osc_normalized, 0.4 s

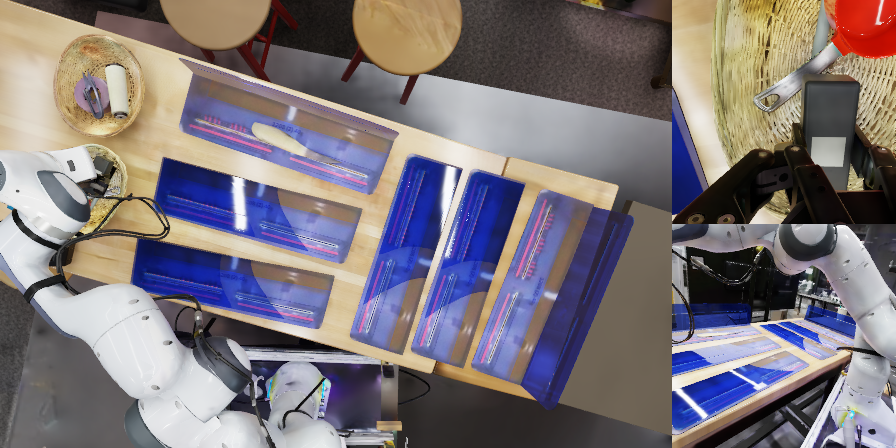R 596 445 56, -4 2 -100, 48 88 0, 35. Camera 650 -110 1101, -16 0 -99, 0 -100 0

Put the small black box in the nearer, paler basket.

[0.002, 0.000, -0.026, 0.008, 0.002, -0.002, 1.00]
